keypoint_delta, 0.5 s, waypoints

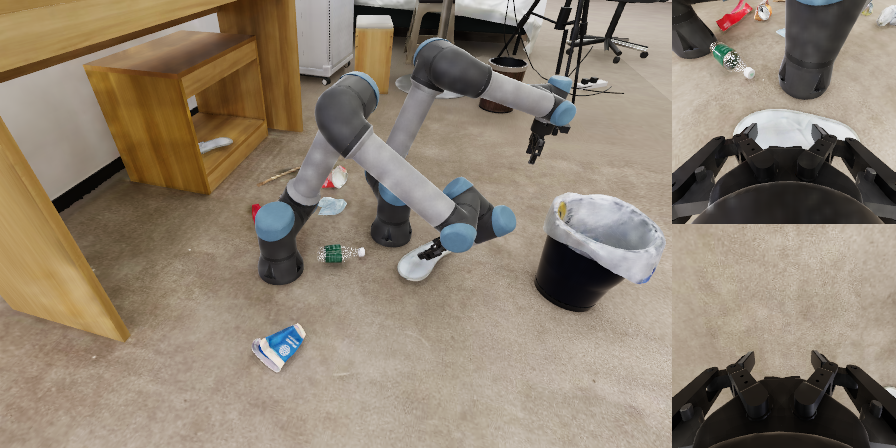R 767 703 1287, -3 100 -1, -30 -2 -95, 85. L 297 805 865, -47 76 44, 68 0 73, 85. Camera 885, 0 63 78, 100 0 0

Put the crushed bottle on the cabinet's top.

R500500500 L330482532415511436519502394
